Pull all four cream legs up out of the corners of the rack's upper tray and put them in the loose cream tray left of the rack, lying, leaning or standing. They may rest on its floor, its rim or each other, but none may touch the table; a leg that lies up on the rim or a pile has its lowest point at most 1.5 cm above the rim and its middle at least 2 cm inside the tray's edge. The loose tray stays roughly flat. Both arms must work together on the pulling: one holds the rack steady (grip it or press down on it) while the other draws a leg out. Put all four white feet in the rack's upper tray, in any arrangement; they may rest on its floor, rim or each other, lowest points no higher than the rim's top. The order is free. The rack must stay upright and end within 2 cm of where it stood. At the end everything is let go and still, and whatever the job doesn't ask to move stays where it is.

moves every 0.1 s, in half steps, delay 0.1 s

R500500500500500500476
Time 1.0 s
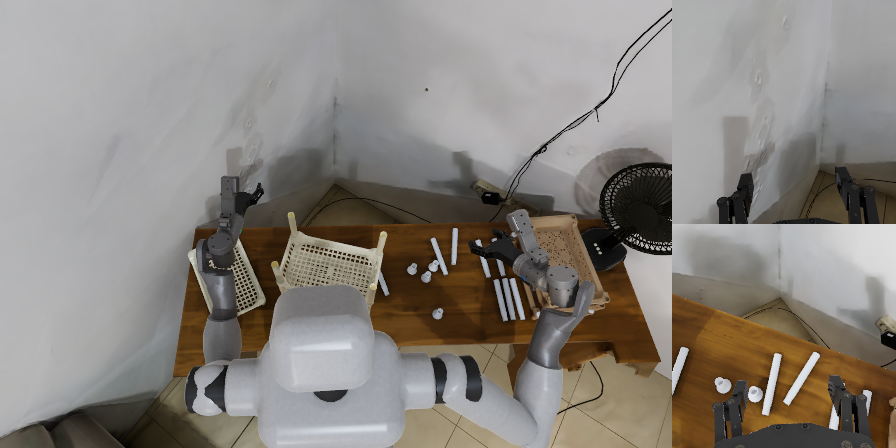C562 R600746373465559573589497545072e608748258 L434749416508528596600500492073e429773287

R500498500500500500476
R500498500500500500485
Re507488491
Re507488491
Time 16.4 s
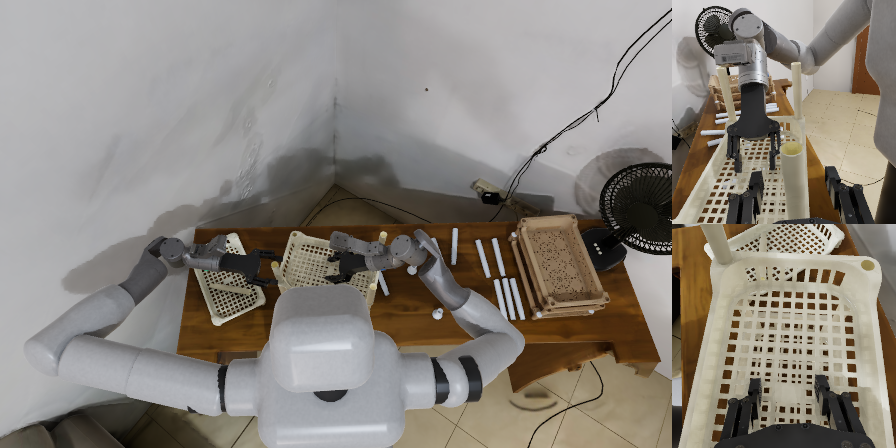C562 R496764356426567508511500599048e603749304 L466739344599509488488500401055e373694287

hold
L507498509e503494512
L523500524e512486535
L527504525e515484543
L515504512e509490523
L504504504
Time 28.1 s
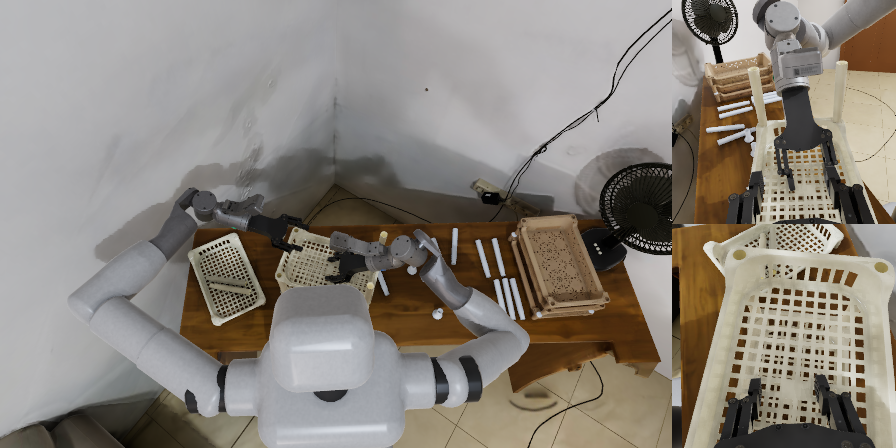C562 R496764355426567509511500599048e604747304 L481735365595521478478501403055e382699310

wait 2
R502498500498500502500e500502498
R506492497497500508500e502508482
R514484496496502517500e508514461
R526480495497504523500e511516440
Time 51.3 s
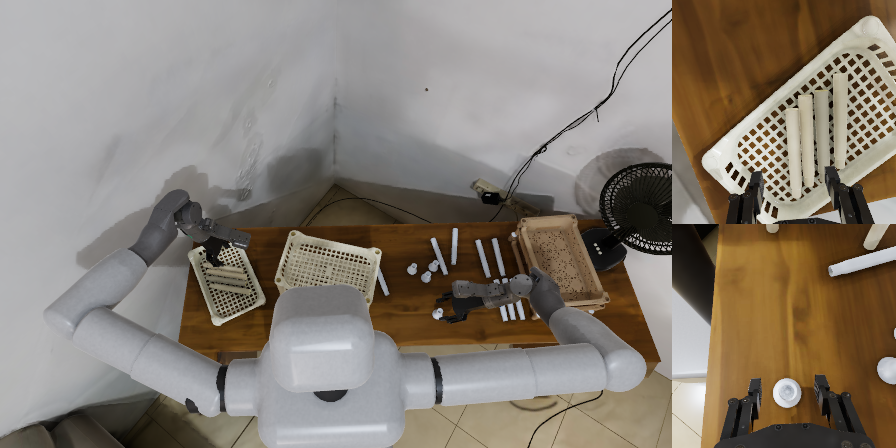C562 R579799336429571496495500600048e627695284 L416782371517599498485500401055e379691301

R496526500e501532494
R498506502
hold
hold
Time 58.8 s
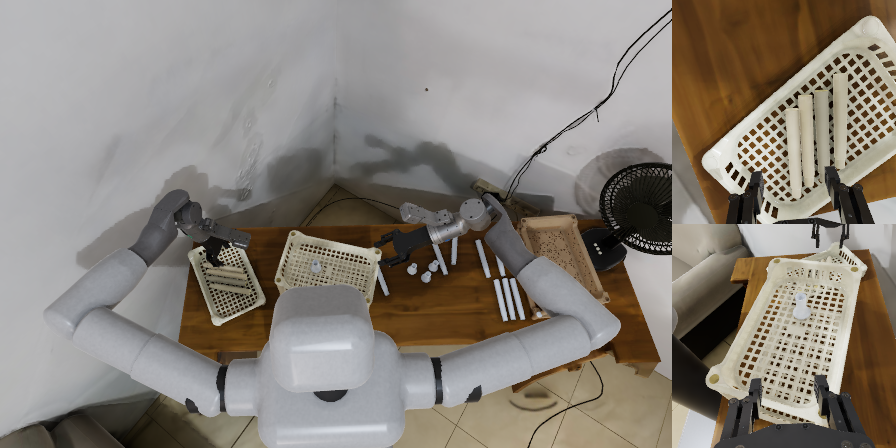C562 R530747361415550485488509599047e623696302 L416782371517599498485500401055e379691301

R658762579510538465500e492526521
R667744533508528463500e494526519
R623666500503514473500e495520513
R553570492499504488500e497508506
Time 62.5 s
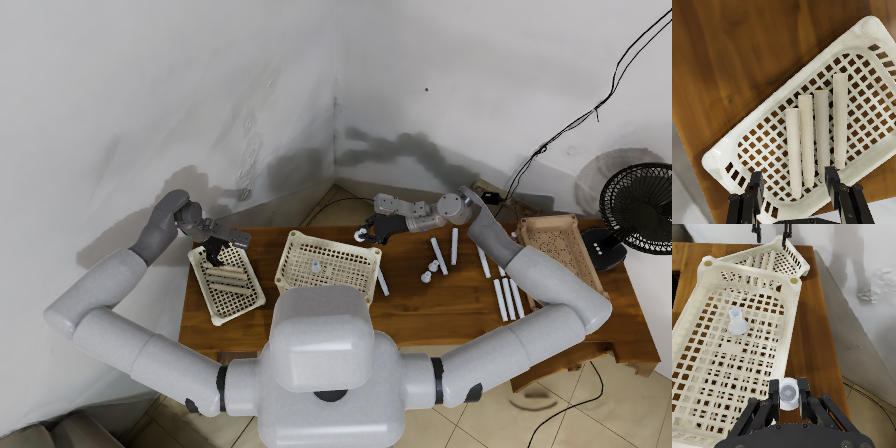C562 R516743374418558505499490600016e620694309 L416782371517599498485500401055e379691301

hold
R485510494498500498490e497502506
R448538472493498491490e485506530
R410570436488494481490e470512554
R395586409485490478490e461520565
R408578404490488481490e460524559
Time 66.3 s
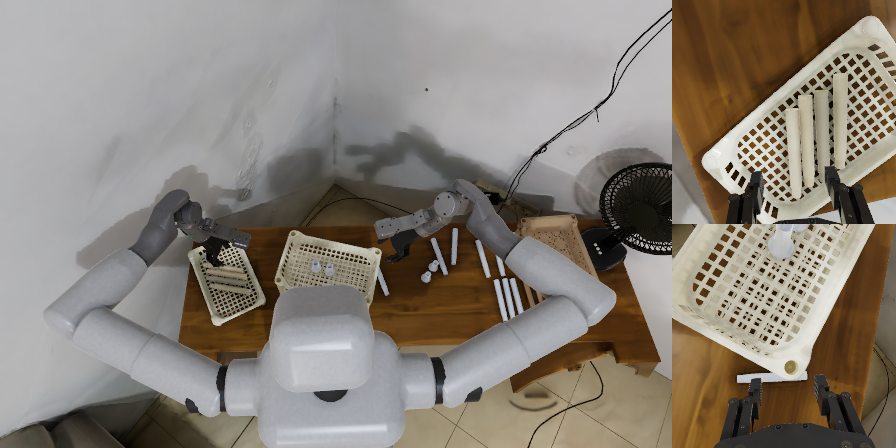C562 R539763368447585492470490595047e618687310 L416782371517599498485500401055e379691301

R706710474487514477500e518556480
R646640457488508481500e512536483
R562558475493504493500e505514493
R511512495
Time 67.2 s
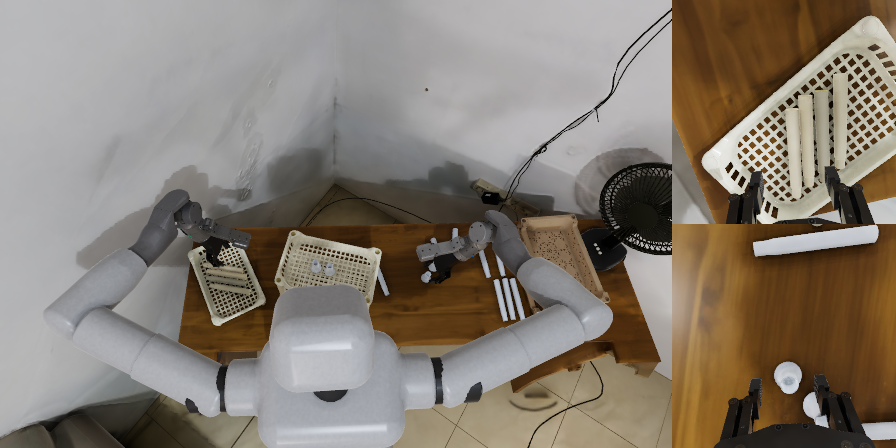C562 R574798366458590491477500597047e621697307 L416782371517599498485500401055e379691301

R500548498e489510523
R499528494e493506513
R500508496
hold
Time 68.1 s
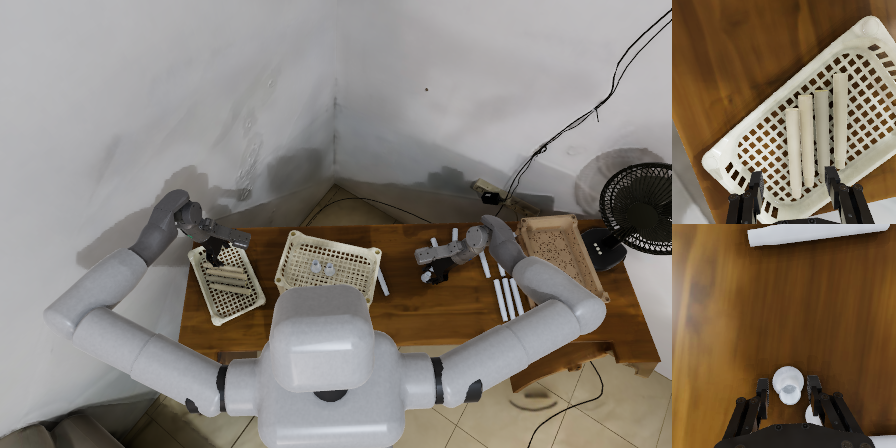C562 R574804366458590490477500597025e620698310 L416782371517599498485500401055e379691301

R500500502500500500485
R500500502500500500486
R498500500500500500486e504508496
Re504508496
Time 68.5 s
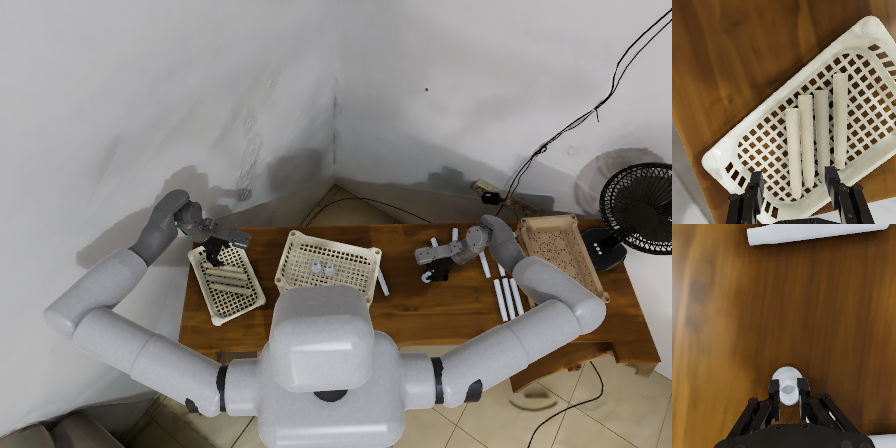C562 R574804366459590491477500597015e620698310 L416782371517599498485500401055e379691301

hold
hold
hold
R487484510e500496500
R451440532504504504490e498482502
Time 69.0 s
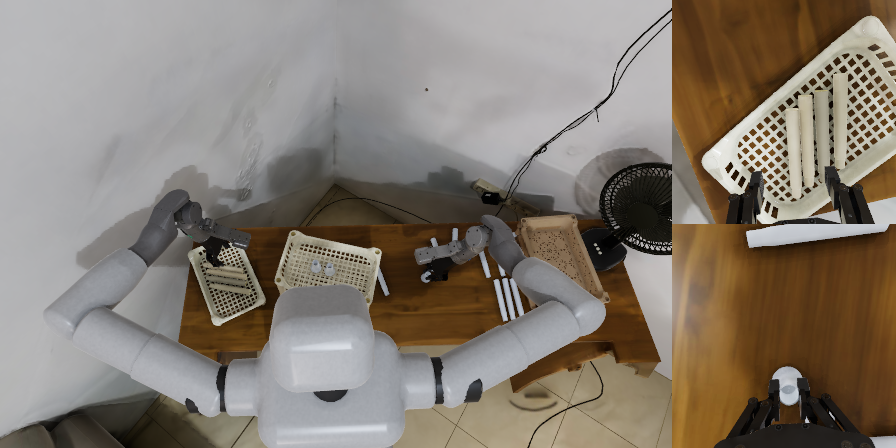C562 R573804366459591490478500597015e620698309 L416782371517599498485500401055e379691301

R405382553511506509490e496466502
R375332555514504513490e494452503
R363304534512502513490e492444499
R369302501509498509490e491442495
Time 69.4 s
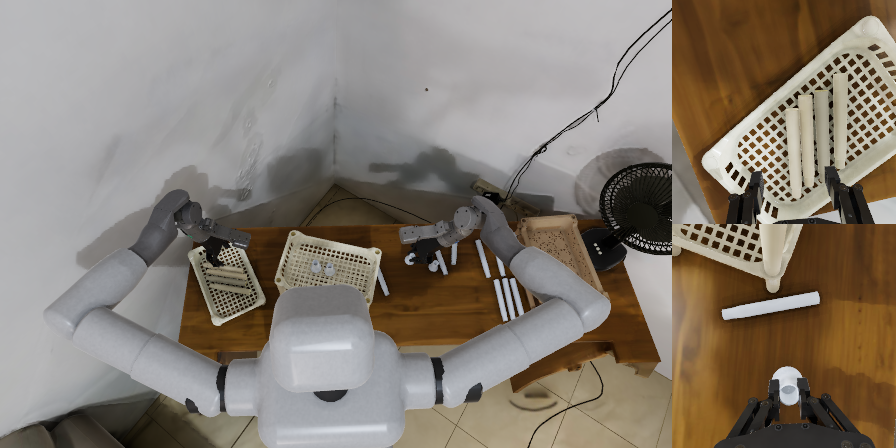C562 R554780374453588497483495598015e619692309 L416782371517599498485500401055e379691301

R388322473507496505490e493446489
R417364461506494503490e494456487
R452416467504496502490e497472490
R482466486e499488494
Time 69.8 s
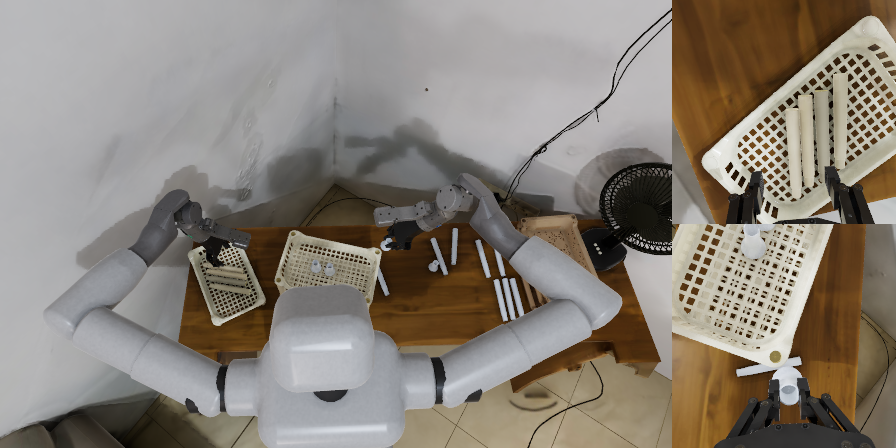C562 R535748369449586499482491598015e618683308 L416782371517599498485500401055e379691301

R496492498
hold
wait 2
R482504498e495498509
R441518491496508500490e483498530
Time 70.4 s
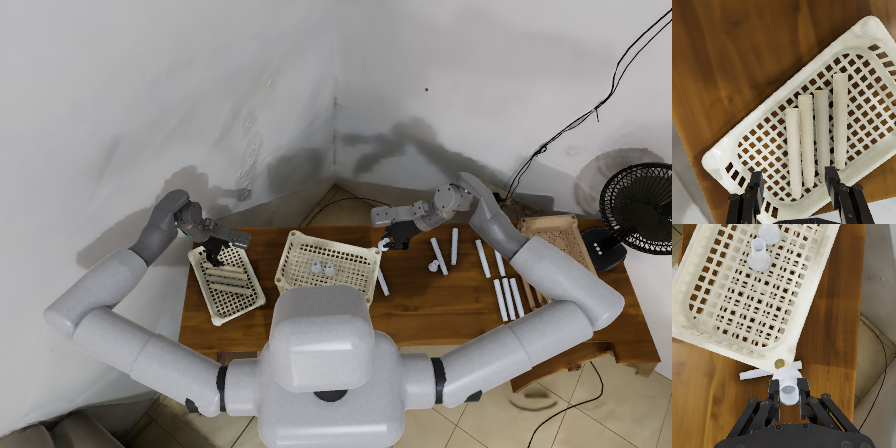C562 R533746368449586499482491598015e617682309 L416782371517599498485500401055e379691301

R399540475492514497490e470504556
R384562451489512491490e458514571
R393572428488508487490e454524574
R421564423490504487490e459528561
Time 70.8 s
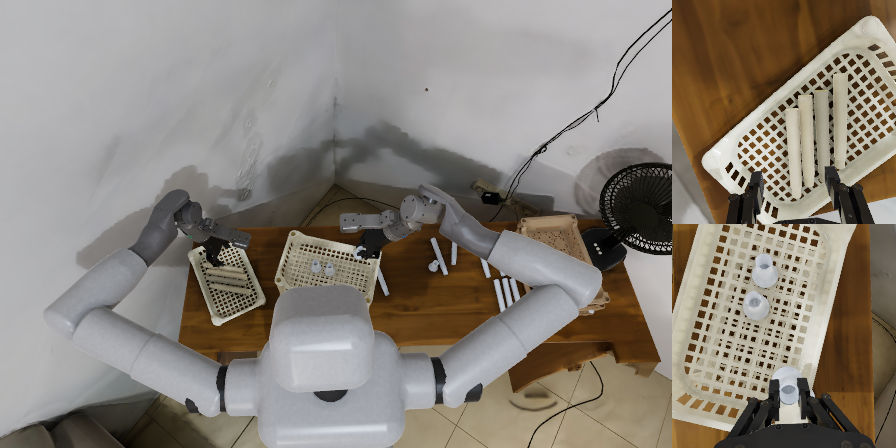C562 R514755363453588500493496600015e611683318 L416782371517599498485500401055e379691301

R453542441495500491490e472524539
R481518472e488512517
R493504493
hold
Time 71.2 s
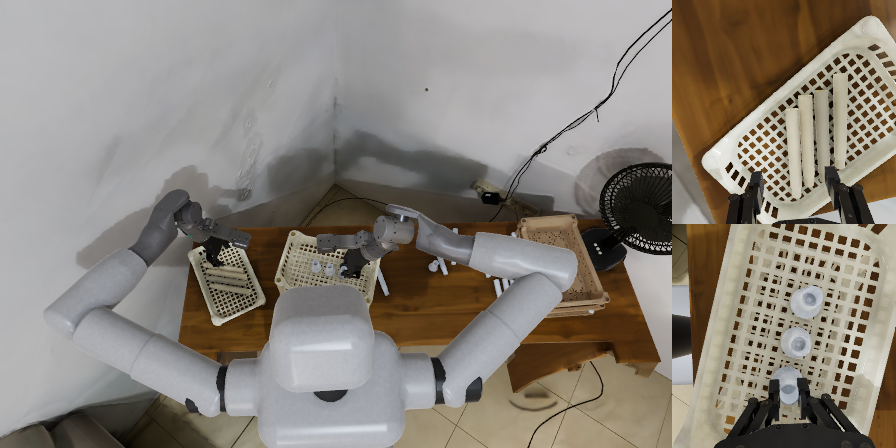C562 R506762353458591498494500600015e606686326 L416782371517599498485500401055e379691301

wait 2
R500500500500500500534
R500500500500500500534
R500500500500500500527
R500500500500500500508
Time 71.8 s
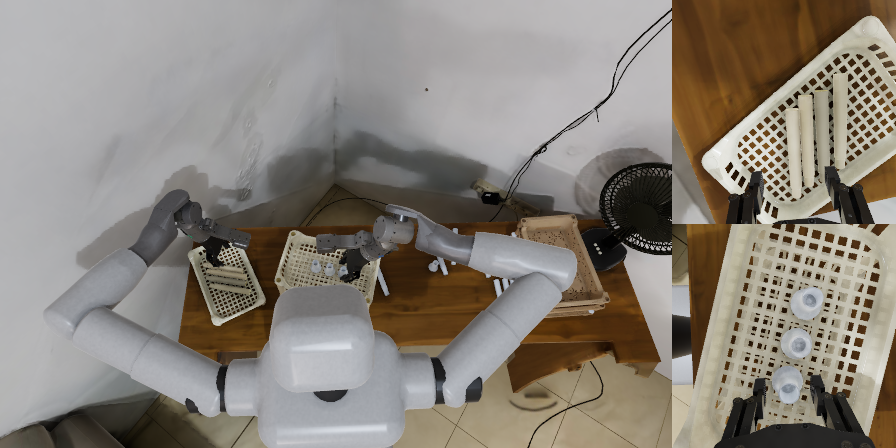C562 R505762353458591498493500600044e606687326 L416782371517599498485500401055e379691301

hold
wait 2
R504492500498502504500e509506493
R518472502493504513500e533524470
R545454503490506521500e557540439
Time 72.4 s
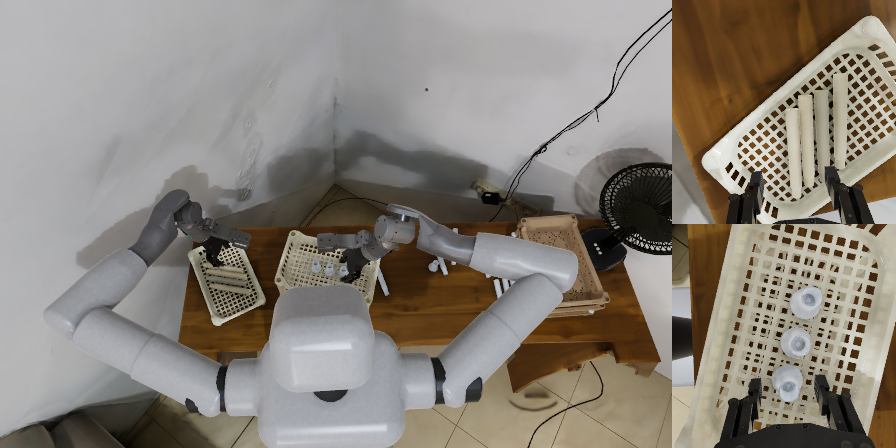C562 R506760353456590497494501600048e608688323 L416782371517599498485500401055e379691301

R571446508493510523500e571548413
R591450506494512519500e565546400
R589462500495512513500e550534408
R564480497497508506500e529520436
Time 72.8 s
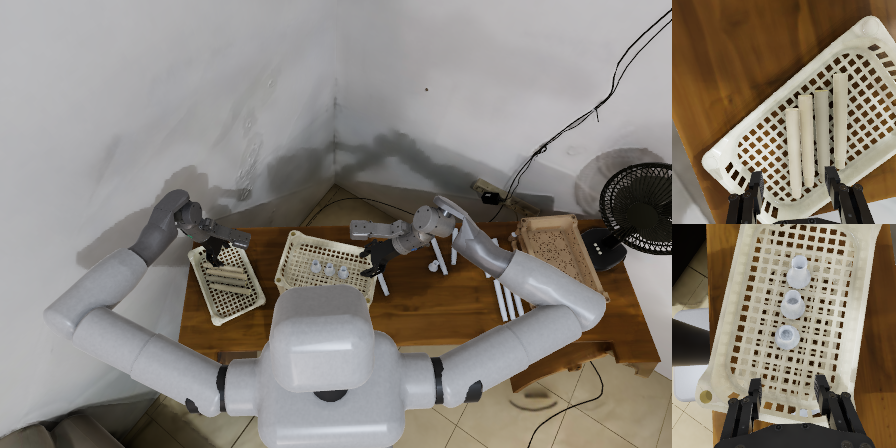C562 R521750354444583495499506600048e620696309 L416782371517599498485500401055e379691301

R528494497e513508470
R506500499
hold
hold
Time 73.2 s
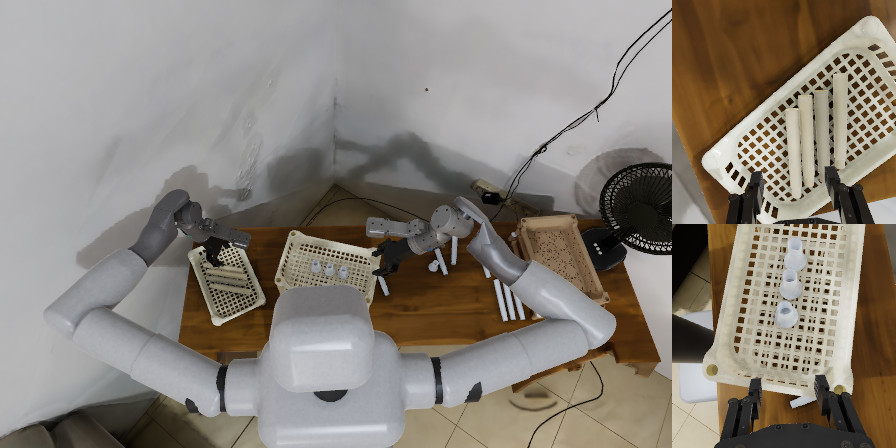C562 R526749353442581495502507600048e623698302 L416782371517599498485500401055e379691301

hold
R507506511502502502500e502502498
R527528543504506502500e502506498
R561562580504510500500e500514500
R596598598504514496500e500518500
R629630592503514490500e502522498
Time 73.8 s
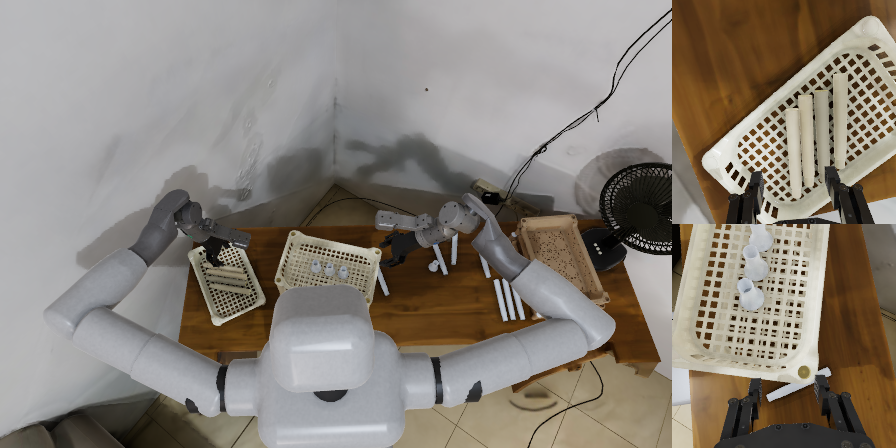C562 R535756365442581501506502600048e623700302 L416782371517599498485500401055e379691301

R655652571502512484500e502524496
R667658537498510480500e501522494
R664646507496506480500e501520494
R638616488496502482500e501516494
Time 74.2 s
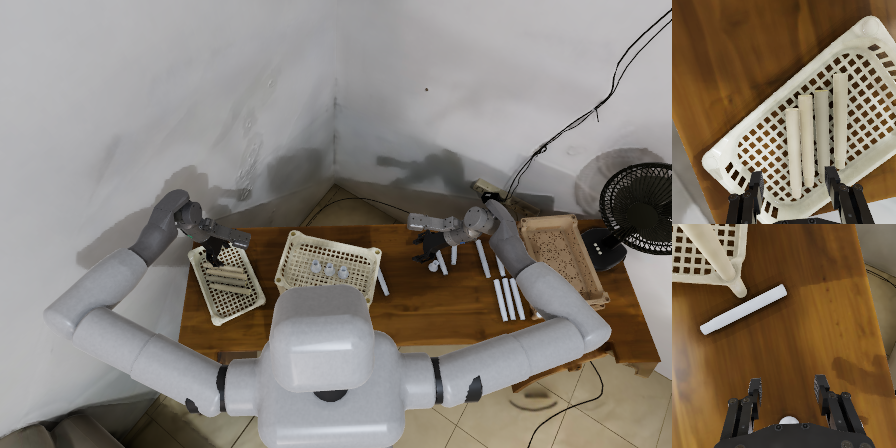C562 R565785378452587507511499599048e623704301 L416782371517599498485500401055e379691301

R589572484495502489500e502510496
R537530490497502494500e500504498
R510508497
hold
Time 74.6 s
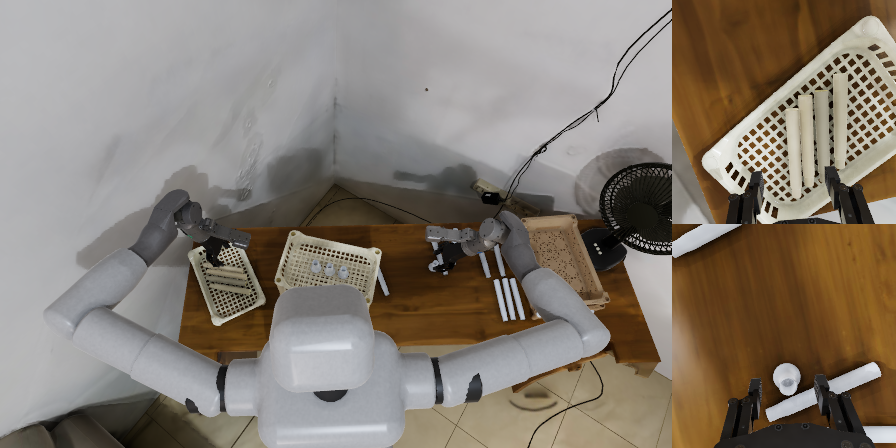C562 R580798376458591505512500599048e623706301 L416782371517599498485500401055e379691301

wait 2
R502514500e499504506
R500540500e494510515
R498548498e492514517
R498528496e495510511
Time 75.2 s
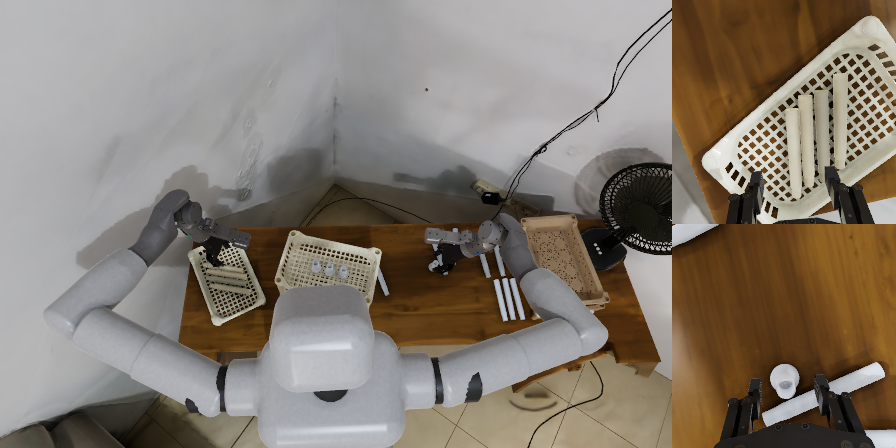C562 R581802376458591506512499599048e623707302 L416782371517599498485500401055e379691301

R500508498
hold
hold
hold
R498498502500500500460
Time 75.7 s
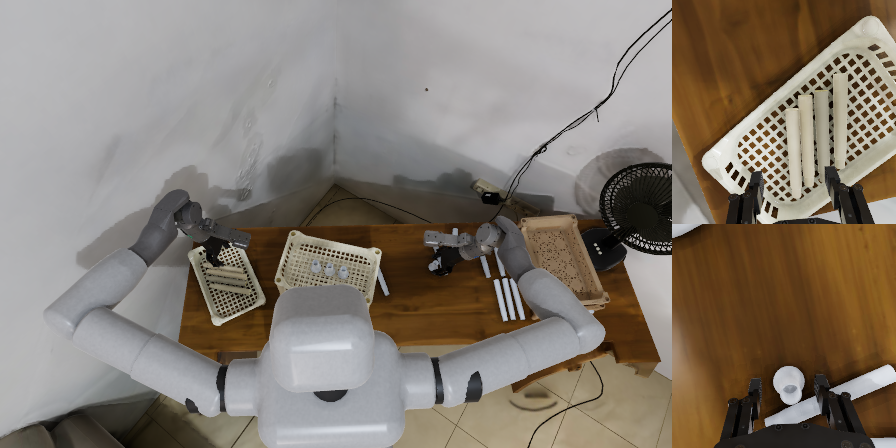C562 R581805376458591505512500599048e623708302 L416782371517599498485500401055e379691301

R498498502500500500460
R498500500500500500465
R498500500500500500484
R500500500500500500485
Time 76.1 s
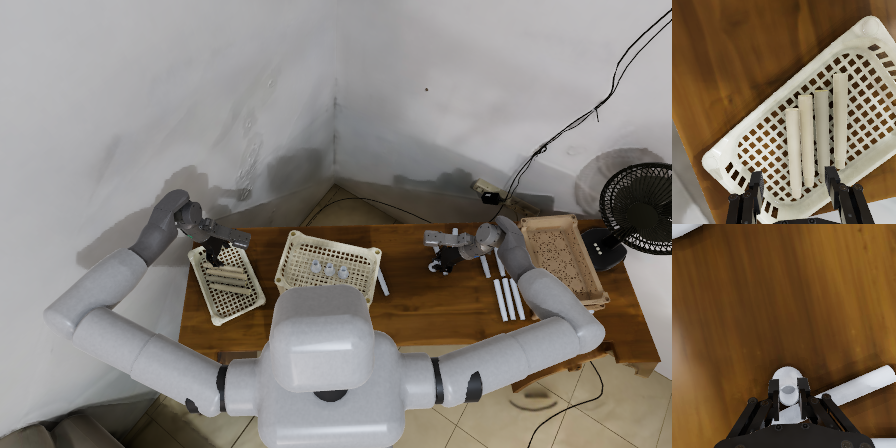C562 R581804376458591505512500599016e623707303 L416782371517599498485500401055e379691301

R500500500500500500485
R481484508500500504490e498498504
R433440528503498510490e496490515
R376382542506492513490e491478525
R333332537508486517490e488464532
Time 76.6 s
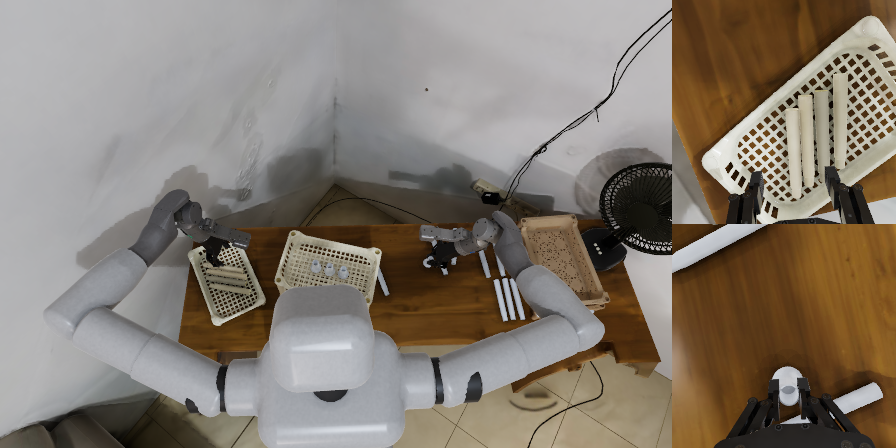C562 R572797379455589506512500599016e622706304 L416782371517599498485500401055e379691301

R320302512510482517490e488452532
R334304475507480511490e487446526
R361330447505478506490e486446520
R398372439504480502490e489454513
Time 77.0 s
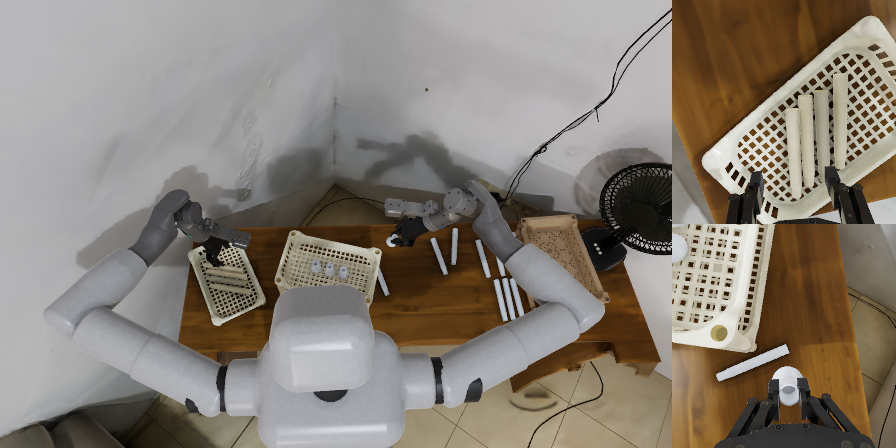C562 R539760378445584503501497600016e619698310 L416782371517599498485500401055e379691301

R443422456504488500490e493470505
R480470480e498486500
R495494494
hold
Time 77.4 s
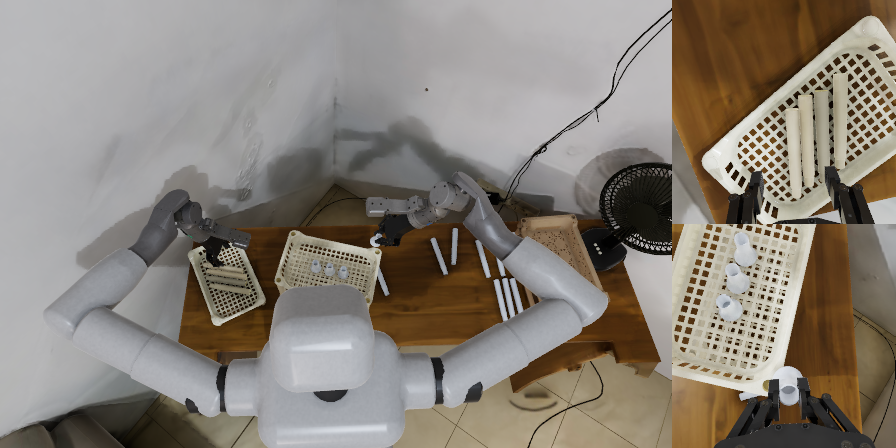C562 R528747371445583501494495600016e618692311 L416782371517599498485500401055e379691301

hold
hold
R475518477500494496490e491490513
R431558425496484484490e474470535
R417590377495474474490e458454551
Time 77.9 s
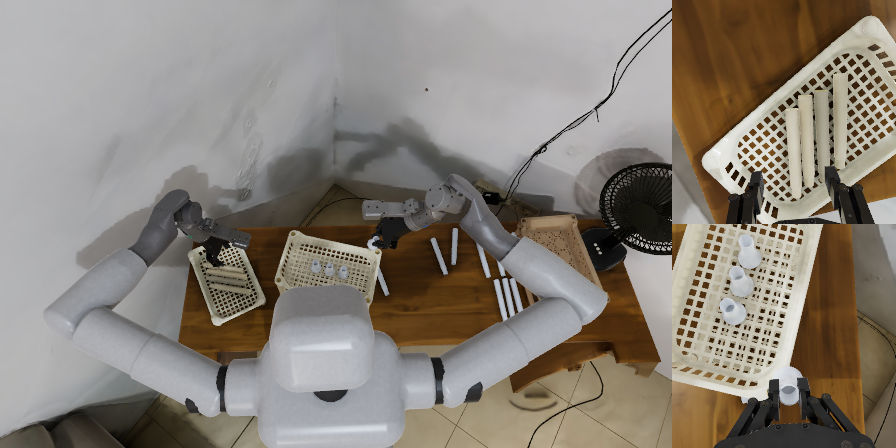C562 R524750368447585499492496600016e617691313 L416782371517599498485500401055e379691301

R449580385495476474490e462458541
R485538441496488486490e482478518
R499508488
hold
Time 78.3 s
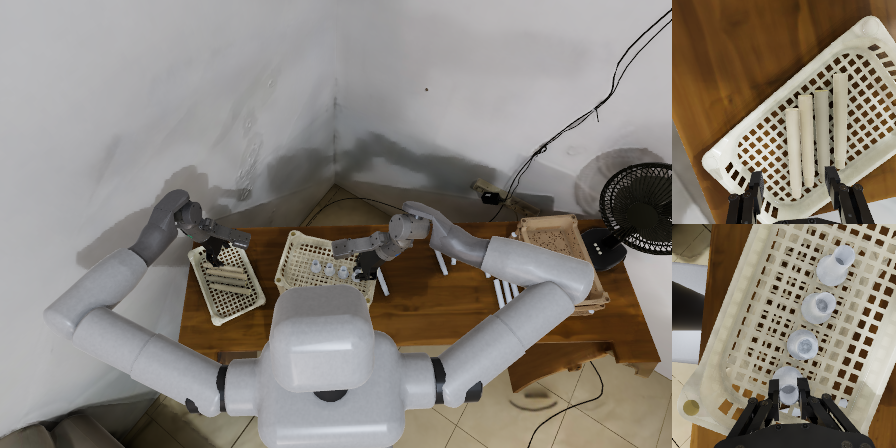C562 R515762351459591491480500598016e611684319 L416782371517599498485500401055e379691301

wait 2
R500500500500500500533
R500500500500500500533
R500500500500500500527
R500500500500500500508
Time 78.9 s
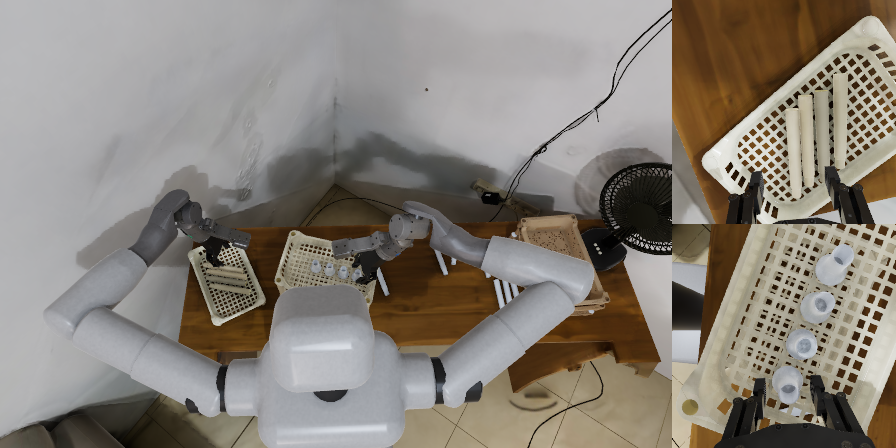C562 R515762351459591491480500598043e611684319 L416782371517599498485500401055e379691301

hold
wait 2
R502466502e503492492
R508404501e508478479
R506384503e511476475
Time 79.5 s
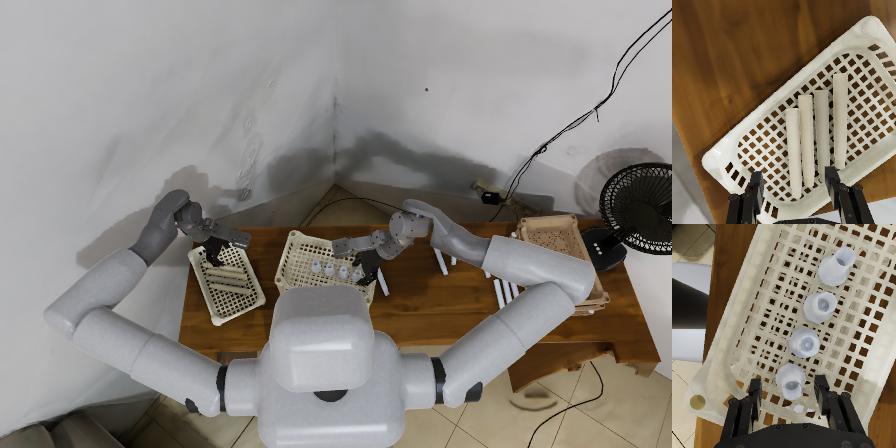C562 R516757350459591489479502598048e611683319 L416782371517599498485500401055e379691301

R501432506506502501500e506486485
R500482502
hold
hold
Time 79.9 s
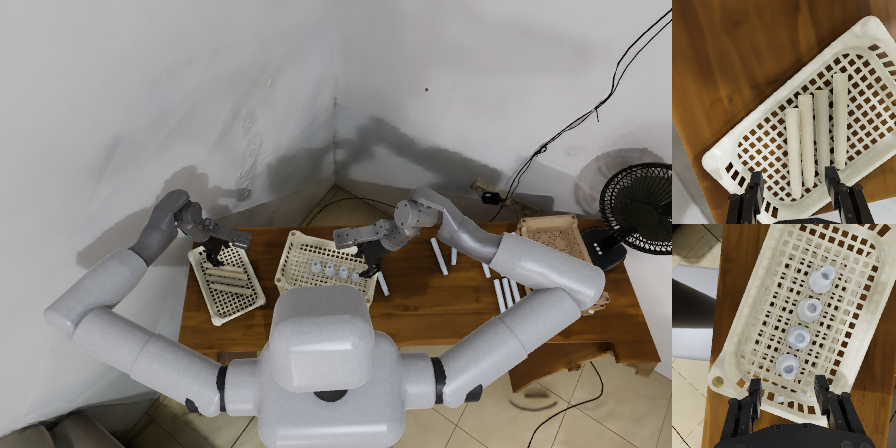C562 R516746351459591492480500598048e612681316 L416782371517599498485500401055e379691301

hold
hold
hold
hold
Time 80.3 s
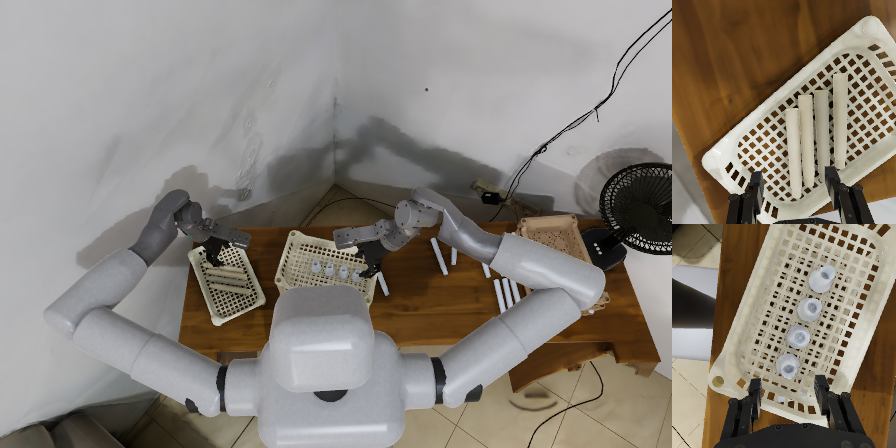C562 R516746351459591492480500598048e612681316 L416782371517599498485500401055e379691301

hold
hold
hold
hold
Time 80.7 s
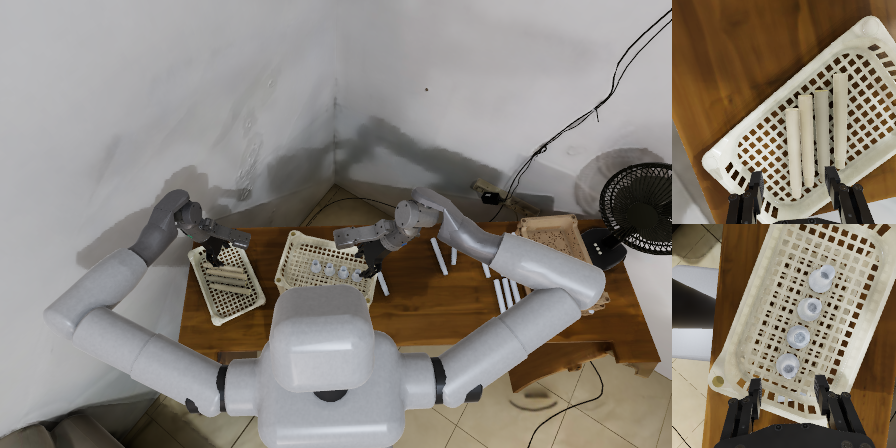C562 R516746351459591492480500598048e612681316 L416782371517599498485500401055e379691301

hold
hold
hold
hold
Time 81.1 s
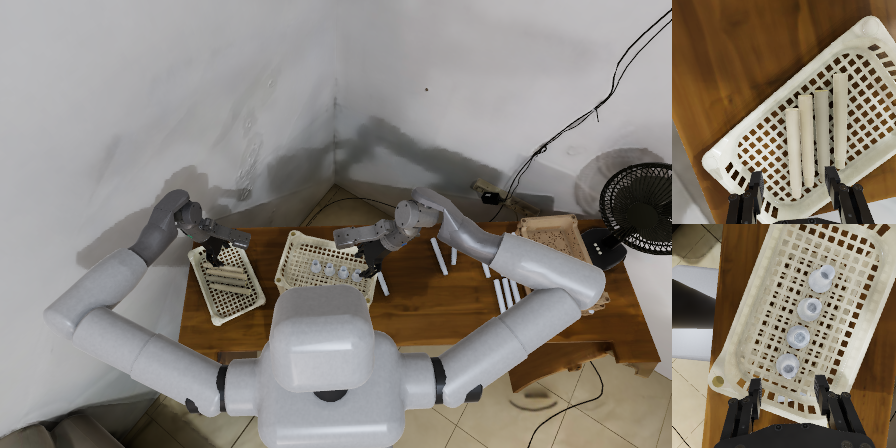C562 R516746351459591492480500598048e612681316 L416782371517599498485500401055e379691301

done
